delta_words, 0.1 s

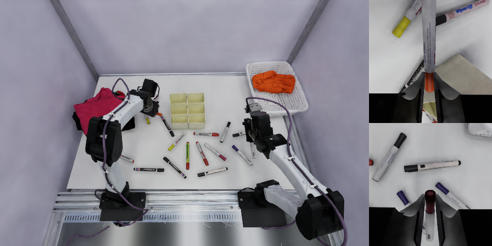R 289 835 436, 4 70 72, 98 -17 11, 14. L -168 869 576, -13 90 42, 38 -34 86, 12. Camera 970, -1 86 51, 100 2 0

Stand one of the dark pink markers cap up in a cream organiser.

R left 59 up 45 away 18 tipaway 21 ccw 2 tipright 1 close 14 L right 15 down 15 near 77 tipaway 4 cw 5 tipleft 3 close 12
